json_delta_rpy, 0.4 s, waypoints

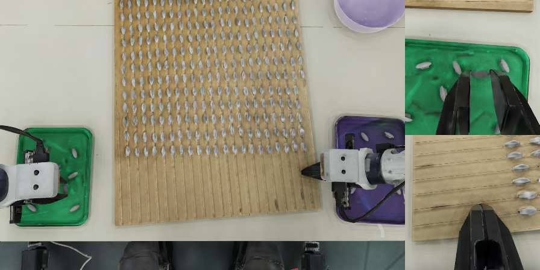R 243 -181 17, 2 72 -69, 100 -1 2, 0. L 205 237 39, 3 -55 -83, -100 -8 1, 17. Camera 146 12 721, 22 -1 -98, 2 -100 1

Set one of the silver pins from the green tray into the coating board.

{"right": {"position": {"x": -5.0, "y": -1.3, "z": -9.0}, "rotation": {"roll": -0.9, "pitch": 1.5, "yaw": -0.9}}, "left": {"position": {"x": 17.3, "y": -52.2, "z": 4.5}, "rotation": {"roll": 15.3, "pitch": 1.3, "yaw": 0.6}, "grip": 0.05}}
